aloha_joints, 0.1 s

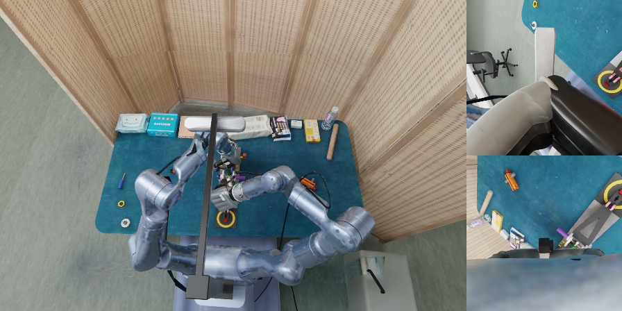R joints 147 -15 161 110 10 50 -290, 230 -33 402, 45 -38 -81, -37 75 -55, 11, tips -8 105 111, -23 113 142, -29 85 92, -45 83 82, -60 78 70. L joints -147 -57 30 -58 0 -68 41, 332 36 399, -37 61 -70, 38 -59 -71, 18, tips -3 95 111, 16 112 142, 19 65 66, 34 65 59, 50 71 53. Camera -83 -48 1322, 46 2 -89, 5 -100 0
[-2.566, -0.986, 0.530, -1.010, -0.008, -1.179, 0.724, 0.19, -0.003, 0.095, 0.111, 0.016, 0.112, 0.142, 0.019, 0.065, 0.066, 0.034, 0.065, 0.059, 0.050, 0.071, 0.053, 2.566, -0.269, 2.809, 1.920, 0.174, 0.880, -5.063, 0.11, -0.008, 0.105, 0.111, -0.023, 0.113, 0.142, -0.029, 0.085, 0.092, -0.045, 0.083, 0.082, -0.060, 0.078, 0.070]

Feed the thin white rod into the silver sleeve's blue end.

[-2.566, -0.986, 0.530, -1.010, -0.008, -1.179, 0.724, 0.00, -0.003, 0.095, 0.111, 0.016, 0.111, 0.141, 0.019, 0.065, 0.066, 0.034, 0.065, 0.059, 0.050, 0.071, 0.053, 2.610, -0.239, 2.838, 1.998, 0.103, 0.807, -5.128, 0.00, -0.008, 0.105, 0.111, -0.023, 0.113, 0.142, -0.029, 0.085, 0.092, -0.045, 0.083, 0.082, -0.060, 0.078, 0.070]
